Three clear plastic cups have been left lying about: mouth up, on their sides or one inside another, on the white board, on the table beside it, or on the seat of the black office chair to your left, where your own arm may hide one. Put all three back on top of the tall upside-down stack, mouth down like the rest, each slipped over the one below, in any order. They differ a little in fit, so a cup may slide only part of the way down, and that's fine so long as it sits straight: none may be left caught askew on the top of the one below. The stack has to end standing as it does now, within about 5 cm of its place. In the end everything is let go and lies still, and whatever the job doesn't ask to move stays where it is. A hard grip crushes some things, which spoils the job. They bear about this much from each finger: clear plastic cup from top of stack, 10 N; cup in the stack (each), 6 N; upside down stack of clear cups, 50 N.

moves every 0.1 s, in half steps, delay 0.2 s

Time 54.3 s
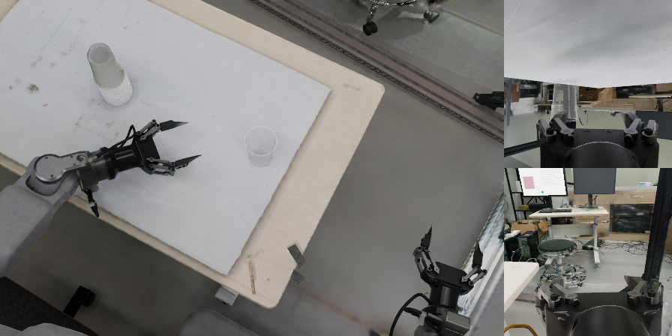C571 R594782320533527590594500466088e530774171 L469796371590523536463499593080e368738270

L568502479498508504500
L546502481
L519502494
L508500497
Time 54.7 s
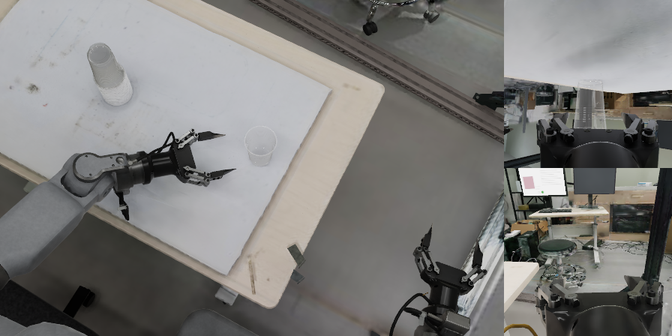C571 R594782320533527590594500466088e530774171 L486798366592528529470500595080e372742274

L502500500
hold
L519506504500500500495
L533512509500500502495
L548516515500500500495
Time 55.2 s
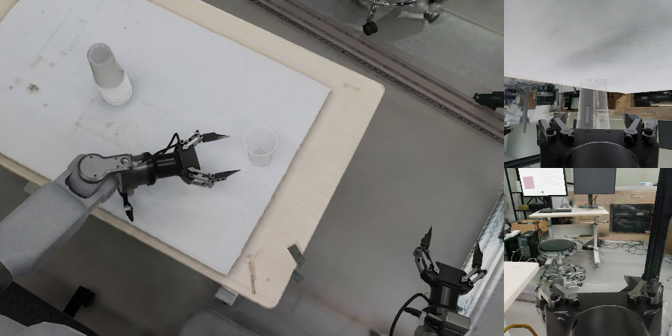C571 R594782320533527590594500466088e530774171 L488799365592528528471500596080e373744274

L556518518500500500495
L552518517500500500495
L546512515500500500495
L530510513500500500495
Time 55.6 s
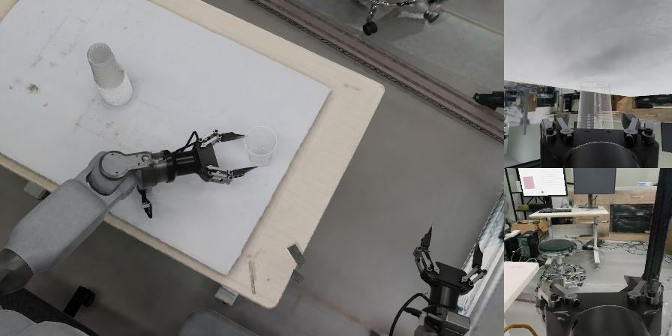C571 R594782320533527590594500466088e530774171 L498802367592528528471499596073e379749277

L519506508500500498495
L504506504500500500495
L502504500500500500495
L500502500500500500495
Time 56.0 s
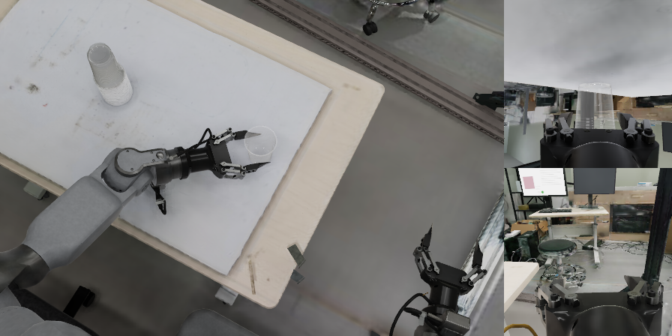C571 R594782320533527590594500466088e530774171 L504803370592528528471499596067e384753279

L500502500500500500495
L498502500500500500495
L498502500500500500495
L500502500500500500495
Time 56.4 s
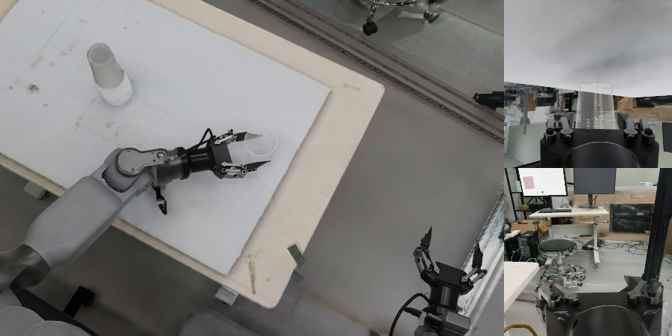C571 R594782320533527590594500466088e530774171 L504803369592528528471499596060e384753279

L500502498500500500495
L498484498498500500495
L498466500498498498509
L493438507486492483500
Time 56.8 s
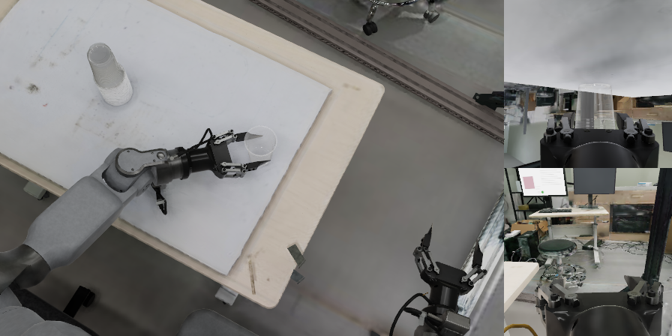C571 R594782320533527590594500466088e530774171 L504803369592528528471500596059e384753279

L487422509473486471500
L474426517466482467500
L468430522464480464500
L470450517471482471500
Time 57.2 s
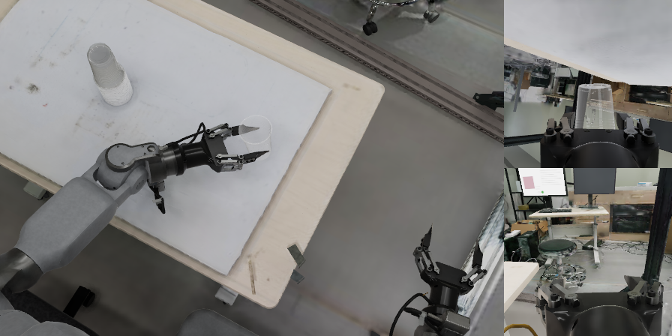C571 R594782320533527590594500466088e530774171 L502791371593519532465518592059e381752276

L477468511480488480500
L489482507491494489500
L496494502
hold
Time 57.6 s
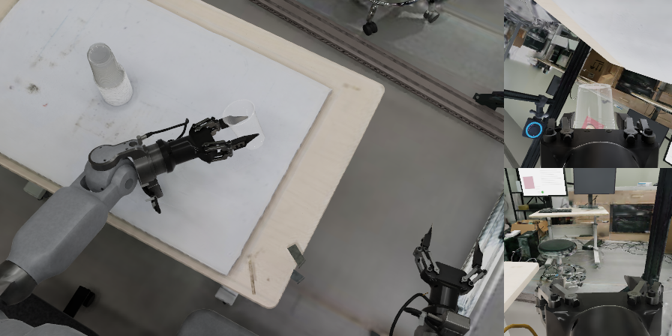C571 R594782320533527590594500466088e530774171 L496782374592509539461542582059e380753271

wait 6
L491490507491496493500
L483480512484492486500
L466466522475486474500
L451456529464482464500
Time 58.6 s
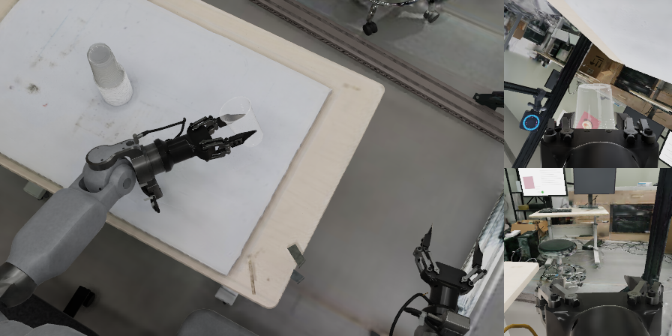C571 R594782320533527590594500466088e530774171 L495780375591506541462548579059e380754269

L439454535459480456500
L436452537459480454500
L432454539459480454500
L430452540461482452500
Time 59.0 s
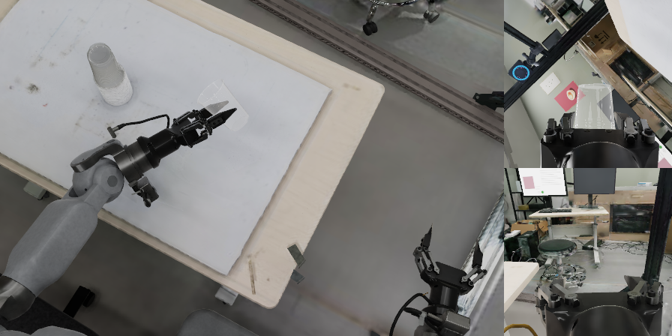C571 R594782320533527590594500466088e530774171 L484771382585493552471577557059e382756263

L428454538462484450500
L428454538462484450500e511512473
L428454538464486449500e510510477
L429454534468488449500
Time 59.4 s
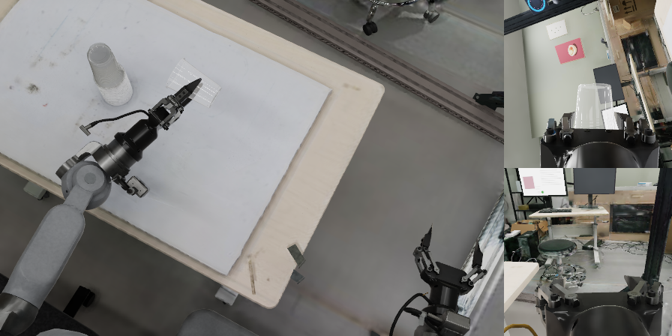C571 R594782320533527590594500466088e530774171 L469762391572482567498596528059e385760256

L427458534470490447500
L429458532472492445500
L427460534472492447500
L429458534474494446500
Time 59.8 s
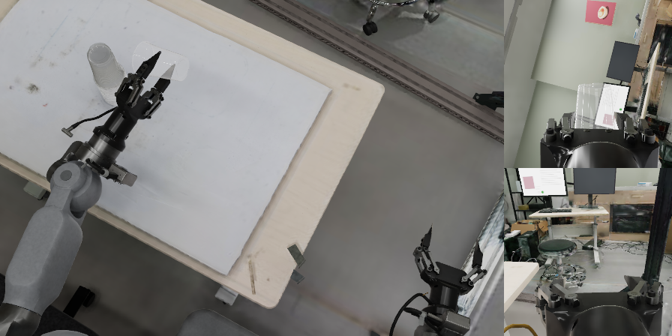C571 R594782320533527590594500466088e530774171 L453753398556474578536593505059e388763252

L429460532478496444500
L429464530480496444500
L431474530478498444500e507504505
L433478529480500442500e507504507
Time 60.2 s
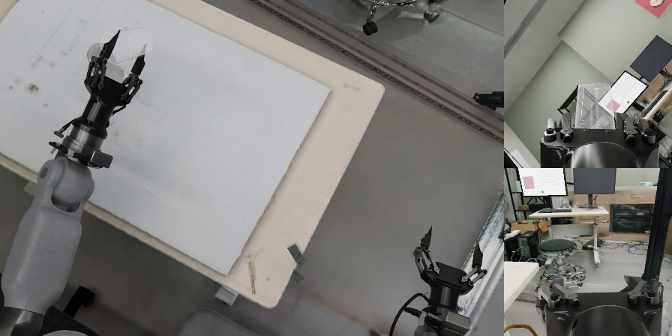C571 R594782320533527590594500466088e530774171 L437746405541470586571569491059e391765251

L440490524480502442500
L444504522480504442500
L459522514483504450500
L471530511483504458500
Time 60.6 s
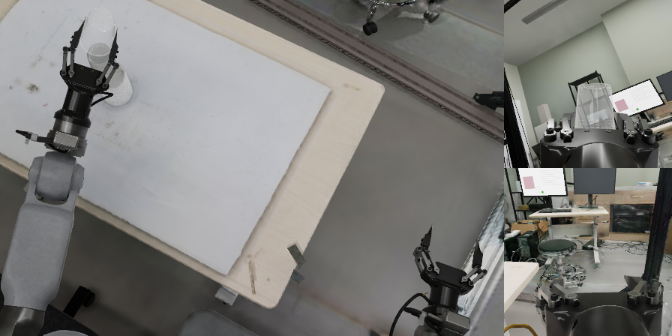C571 R594782320533527590594500466088e530774171 L423743411527469591594529482059e393766252

L488532505489504473500
L496522502497502488500
L500512502
L502504502
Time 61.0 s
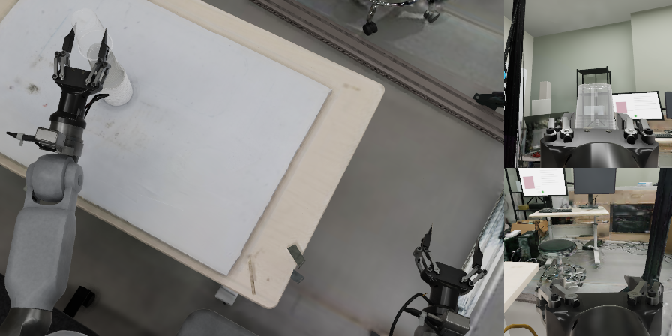C571 R594782320533527590594500466088e530774171 L417749413522472594598502478059e396769251

L506498501
L506498499
L506496499
L504496500
L504498500
L504498500
hold
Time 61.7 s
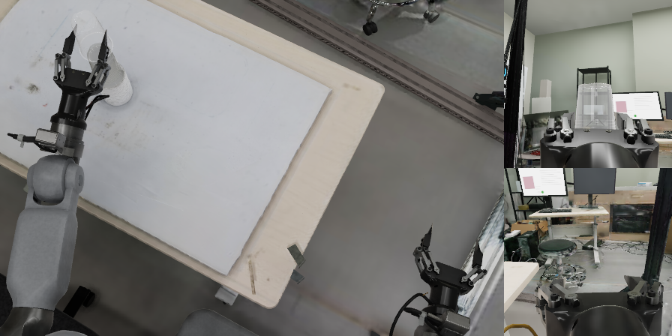C571 R594782320533527590594500466088e530774171 L417751413522472594598501478059e397769251

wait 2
L500508500
L502516500
L500546500
L498566500
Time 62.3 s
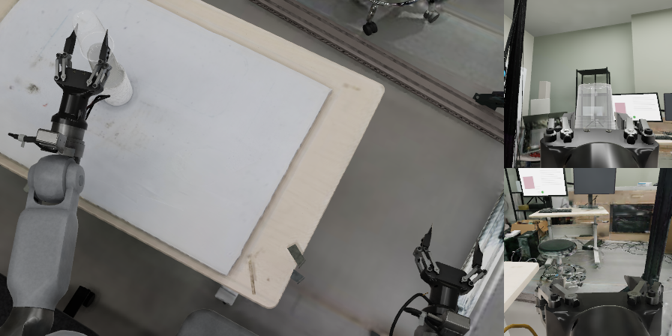C571 R594782320533527590594500466088e530774171 L418751413522472593597501477059e397769252

L496578502
L496576502
L498568500
L498564500
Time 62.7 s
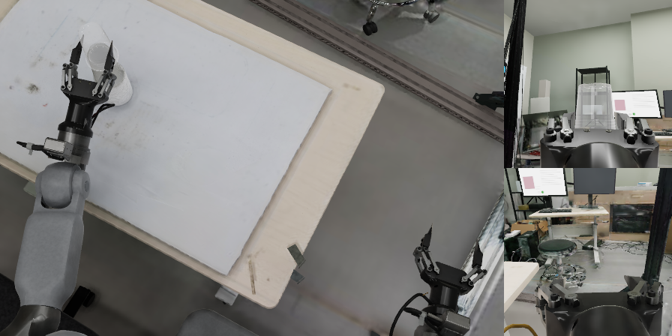C571 R594782320533527590594500466088e530774171 L418762413522471593597501477059e400770252

L498546502
L498534502
L498516500498500500524e520508502
L498510500498500500524e520508498
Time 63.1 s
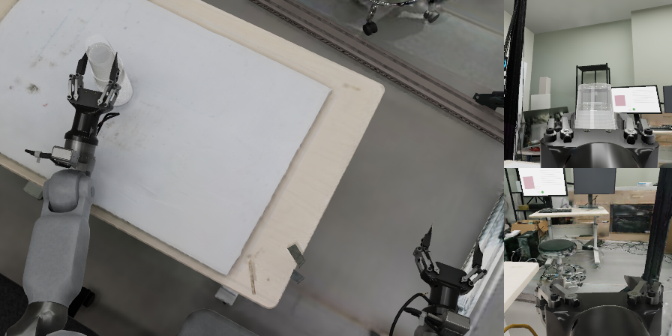C571 R594782320533527590594500466088e530774171 L418772413522472593597501477059e403772254

L492502501500498498516
L494502501
L496504500
L496504500
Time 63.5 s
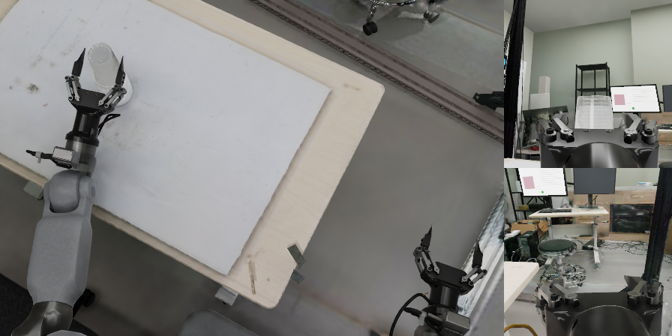C571 R594782320533527590594500466088e530774171 L418773413522472593597501477082e405773254

hold
hold
hold
L496496484
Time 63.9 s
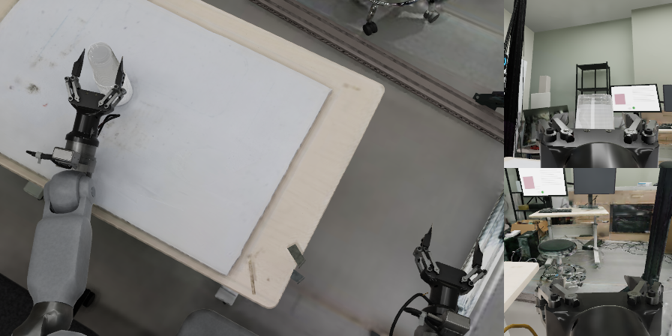C571 R594782320533527590594500466088e530774171 L418773413522472594597501477082e405773253

L492494467
L485488433
L478482410
L478482404
L480482410
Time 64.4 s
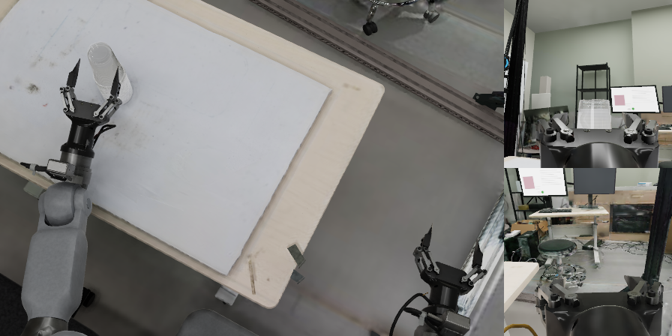C571 R594782320533527590594500466088e530774171 L416772404522472594597500477082e403772245

L487486433
L491488455
L498492480
L501496494
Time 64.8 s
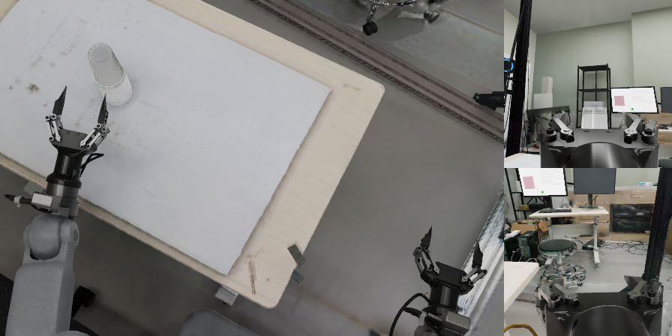C571 R594782320533527590594500466088e530774171 L412769388521473594597500478082e400769230

L502496498
L502498498
hold
hold
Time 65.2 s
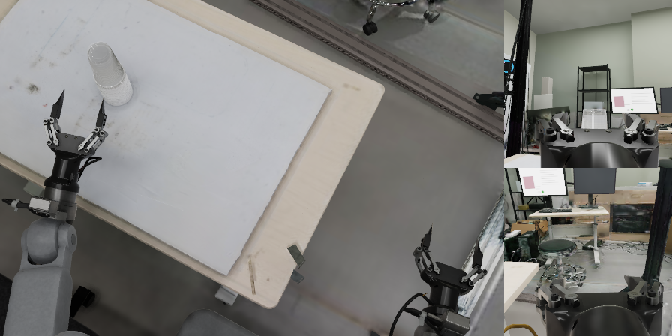C571 R594782320533527590594500466088e530774171 L411769387522472594597500478082e400768228

hold
hold
hold
hold
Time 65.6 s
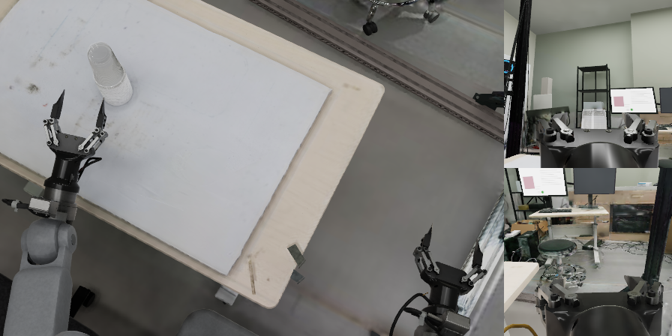C571 R594782320533527590594500466088e530774171 L411769387522472594597501478082e400768227

hold
hold
hold
hold
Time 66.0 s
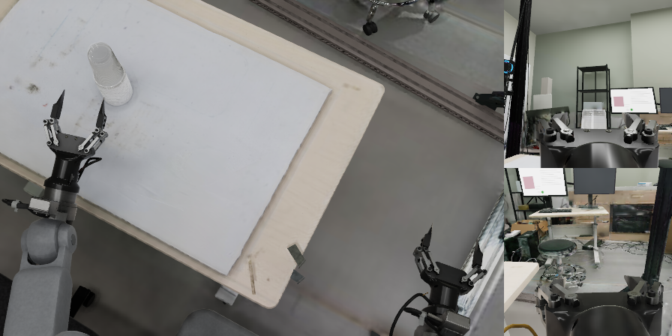C571 R594782320533527590594500466088e530774171 L411768387522472594597501477082e400768227

hold
hold
hold
hold
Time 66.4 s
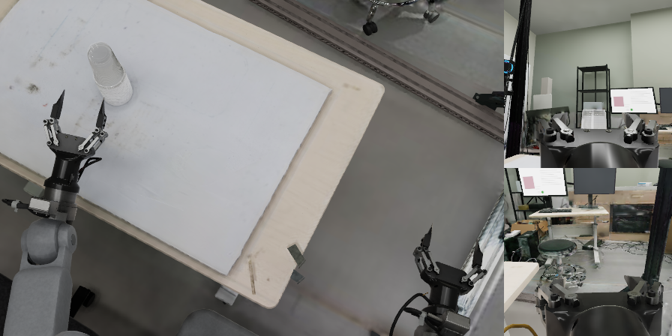C571 R594782320533527590594500466088e530774171 L411768386522472594597501477082e400768227

done
